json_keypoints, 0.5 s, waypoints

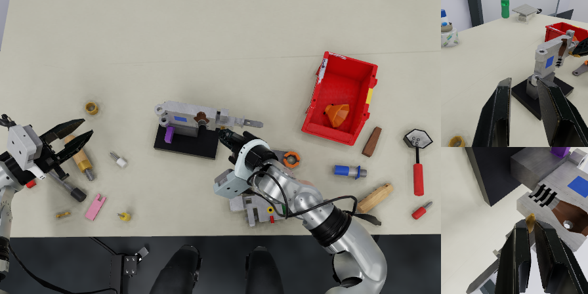R 353 4 107, 54 57 -61, 8 69 72, 7. L 321 247 183, 69 -71 -12, -72 -70 0, 22. Camera 137 -6 823, 26 2 -97, 8 -100 0
{"right": {"points": [288.2, -64.8, 180.6, 352.3, -5.5, 97.2, 354.4, 13.4, 116.7]}, "left": {"points": [238.1, 332.1, 196.8, 305.8, 231.8, 182.6, 336.2, 261.2, 182.6]}}

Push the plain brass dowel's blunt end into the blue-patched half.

{"right": {"points": [295.3, -65.6, 181.2, 359.1, -4.0, 99.8, 360.7, 10.0, 114.0]}, "left": {"points": [238.0, 332.1, 196.6, 305.6, 231.7, 182.4, 336.3, 261.5, 182.4]}}
